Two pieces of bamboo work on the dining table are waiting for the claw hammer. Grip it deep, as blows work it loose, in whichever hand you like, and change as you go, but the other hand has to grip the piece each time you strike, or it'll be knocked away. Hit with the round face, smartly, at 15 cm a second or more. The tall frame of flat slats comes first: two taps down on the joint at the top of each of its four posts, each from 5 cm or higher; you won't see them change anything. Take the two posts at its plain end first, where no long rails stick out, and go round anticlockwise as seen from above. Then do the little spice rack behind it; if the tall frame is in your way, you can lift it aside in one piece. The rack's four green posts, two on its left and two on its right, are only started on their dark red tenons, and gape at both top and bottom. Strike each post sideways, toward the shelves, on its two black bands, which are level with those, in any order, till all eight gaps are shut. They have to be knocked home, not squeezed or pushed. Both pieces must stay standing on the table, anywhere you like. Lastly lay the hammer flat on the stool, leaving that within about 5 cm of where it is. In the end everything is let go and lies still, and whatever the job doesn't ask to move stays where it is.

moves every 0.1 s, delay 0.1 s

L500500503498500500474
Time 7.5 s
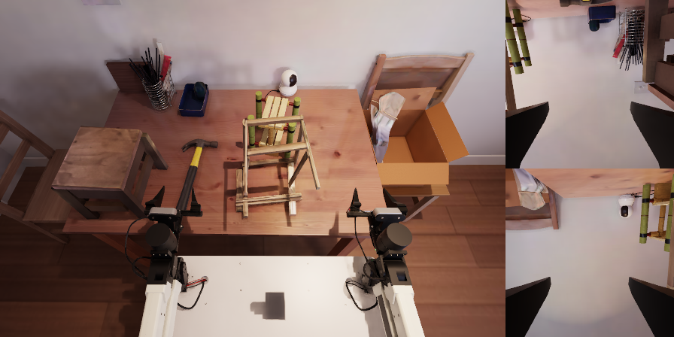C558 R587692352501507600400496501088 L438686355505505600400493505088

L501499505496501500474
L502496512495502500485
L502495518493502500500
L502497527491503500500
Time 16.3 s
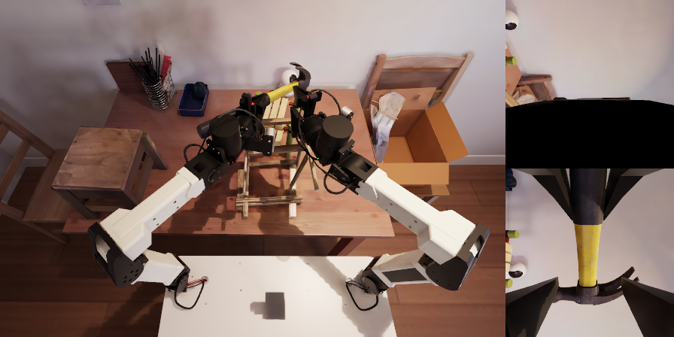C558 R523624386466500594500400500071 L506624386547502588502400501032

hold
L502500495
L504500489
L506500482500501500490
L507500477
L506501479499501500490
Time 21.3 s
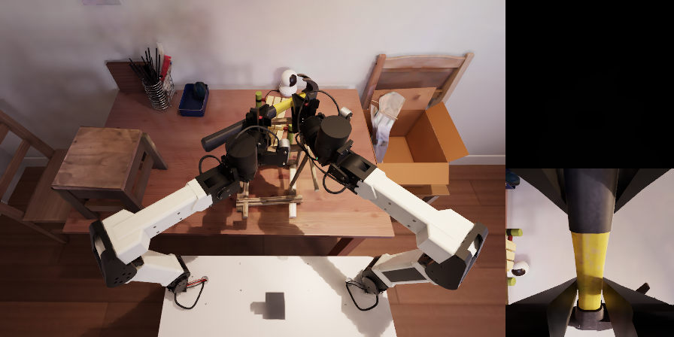C558 R523625387467502594499400501027 L507626378530502595499400502032

R500497499 L499502501
R500497499 L499502500
R500497499 L499502500
R500497499 L499502501
R500497499
R500497499500499501536
R500498499500499501536
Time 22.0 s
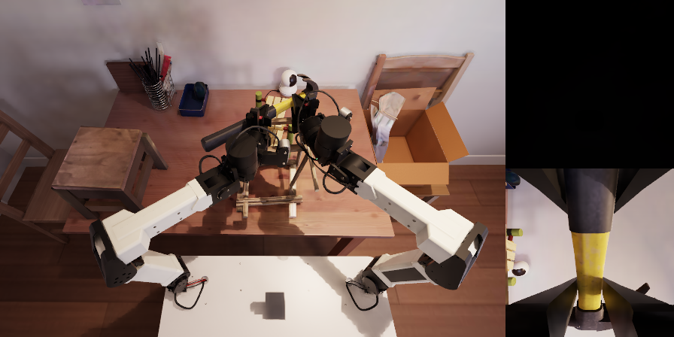C558 R523625386467502594499400501030 L507626378530502595500400502032

R500498500500500501529
R499500501500500500508 L499495500
L499492499501501496490
R500502501 L500493499501501497490
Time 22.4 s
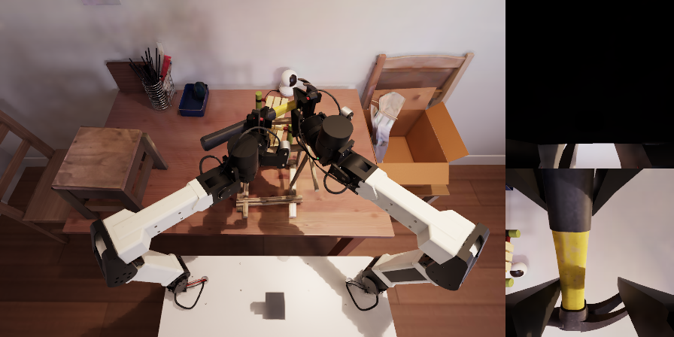C558 R523624386466501594500400500063 L507628378529504596504400504032

R500503501 L501494499
R506504493 L501495498
R511504484 L502496498
R524510474499500491500 L501496499
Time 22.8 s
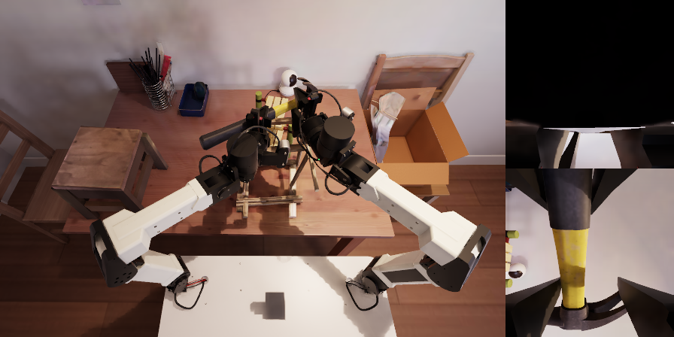C558 R524623384466500594500400500063 L507628378530504595503400504032

R534516470499499482500 L500497499
R535538489496496464500 L502488498502500497490
R528566510490494447500 L507469494506503490490
R528577512487489441500 L507465495506501490490
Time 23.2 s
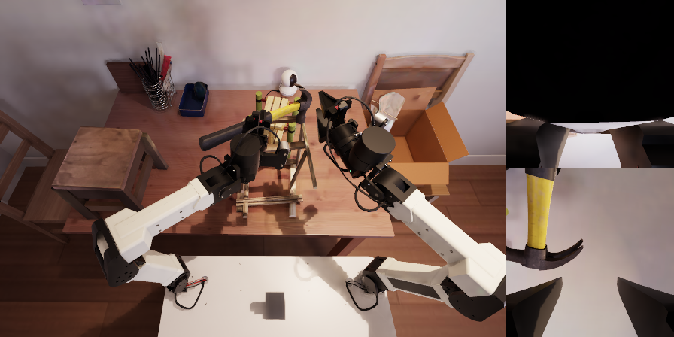C558 R537618375464498593482402491062 L505632379525510596509401508032

R534573504487485443500 L507470496505500492490
R539570491486480447500 L506474496503499494490
R542570481485477450500 L505477497502498496490
R537565471486473458500 L505477497502499496490
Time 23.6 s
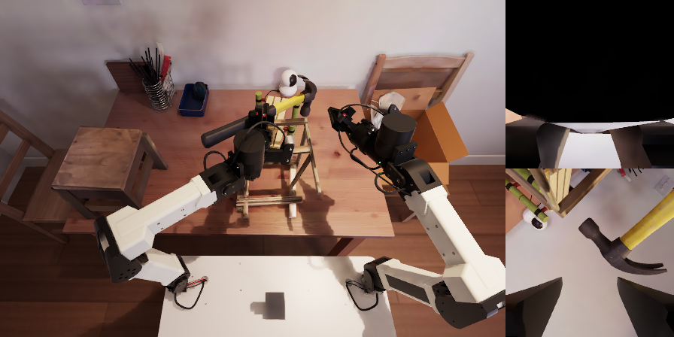C558 R552634376458528586429431488062 L507626379522507597507400506032

R531561465486469465500 L506478497502499495490
R519554464489466474500 L506478497502499495490
R509549466492464480500 L505478497502499495490
R499546475497461488500 L505479497502499495490
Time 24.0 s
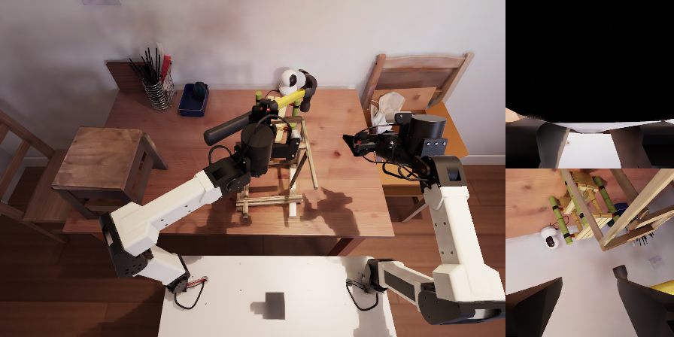C558 R563646366447550568415463461062 L508622379517509598509401507032

R493543482501460493500 L505480497502499494490
R483547492506459498500 L505481497502500494490
R476551499509458501500 L504483497502500494490
R467560504512458504500 L504485497502501494490
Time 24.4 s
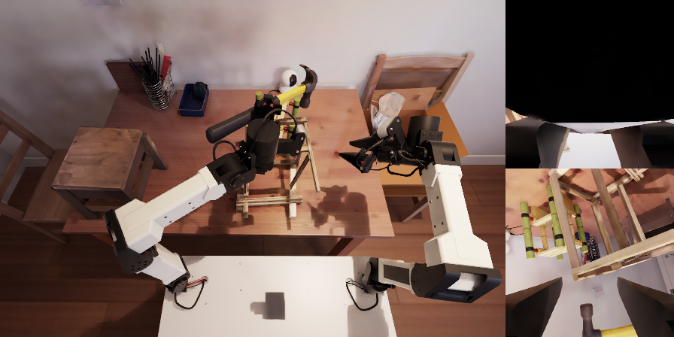C558 R560658365425550543442480421062 L508619379512509599510401508032

R460566503515459506500 L504487497502502494490
R459566497515463509500 L504488497503503494490
R462563491515468511500 L504488496503503493490
R472549486509477510500 L504488496503503493490
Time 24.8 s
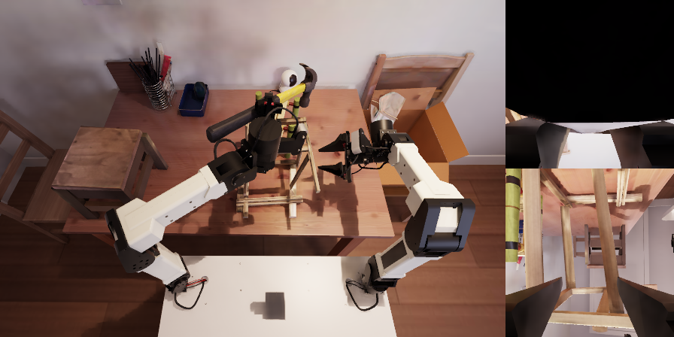C558 R546680370408538512489504401062 L508619379511510599510401509032

R481536484504485508500 L504487497503503493490
R492521485497493505500 L503488497503502494490
R498514487491497502500 L501491498502502495490
R501510488488499500500 L500494498501501497490
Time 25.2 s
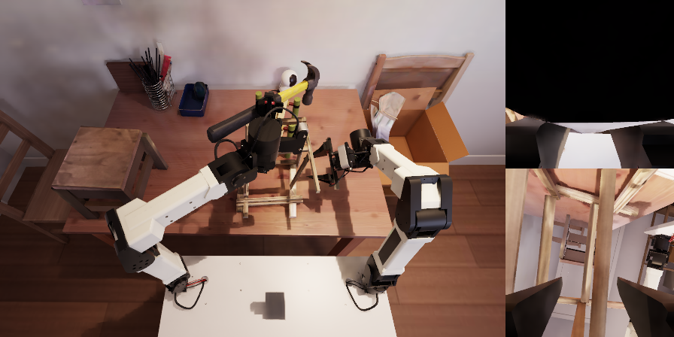C558 R540690370405530501506522403062 L509617378513507599506400507032

R501511487487500500500 L500497499
R501511486486500500500
R501511486486500500500
R501508489489500500500
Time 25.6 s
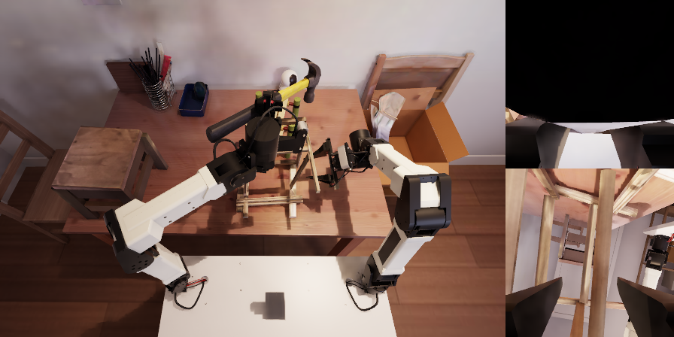C558 R540691370405530499507520402062 L509615378514507599504400506032

R501504492492500500500
R501502495495500500500
R501501498
hold
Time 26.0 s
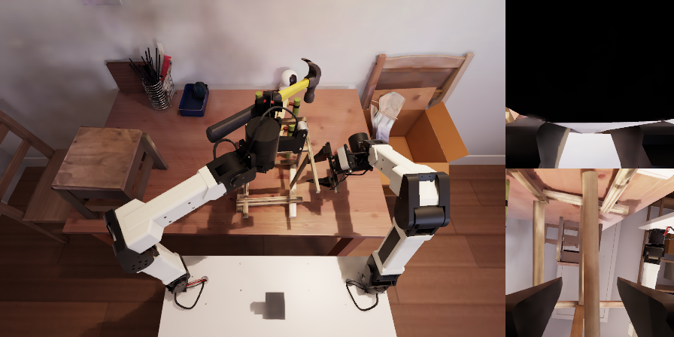C558 R540692367405530497507512401062 L509615378514507599504400506032

hold
hold
hold
R496501499
R493503499
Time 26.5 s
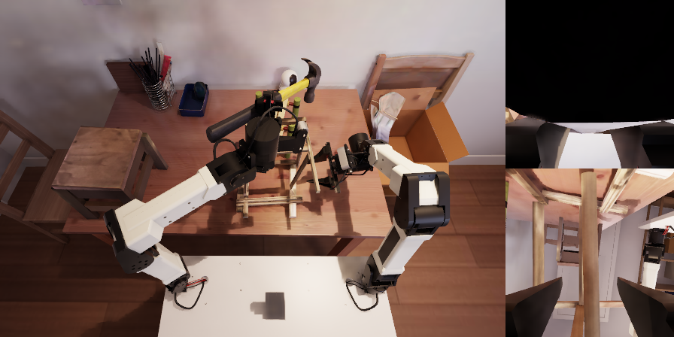C558 R540692367405530497507511401062 L509615378514506599504400506032

R488504499
R486504500
R484505500501501500500
R485506501
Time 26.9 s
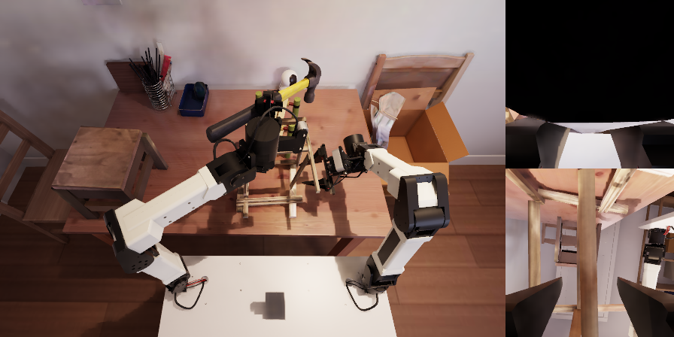C558 R535694366404529496507511401062 L509615378514506599504400506032

R487505502
R488504502501501499500
R493503502501501499460
R497501502501501499460
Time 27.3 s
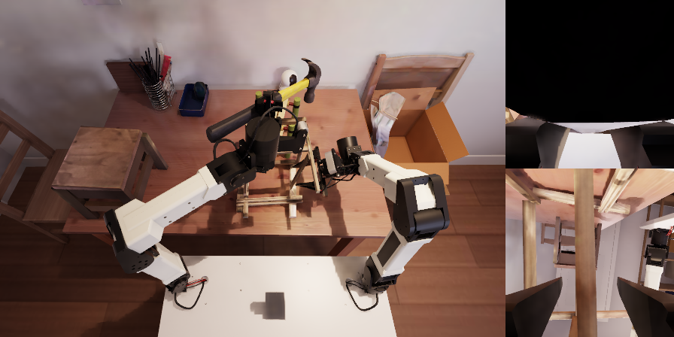C558 R531695366404528496507511401055 L509615378514507599504400506032

R500501502501501499460
R500501502501500499471
R500501501500500499480
R500501501501500499480
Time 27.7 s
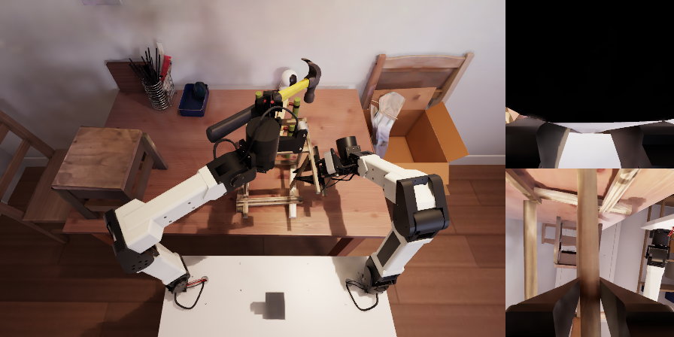C558 R530695366404529497507511401020 L509615378514507599504400506032

R500501501501500500480
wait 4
L500499499
L501498498
L501527498
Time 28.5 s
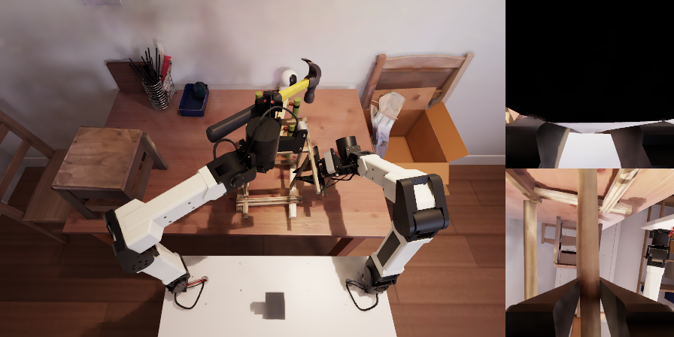C558 R530695366404528497507512401020 L509615378514507599504400506032

L500556499
L500574501
L500572501
L498507500502500498490
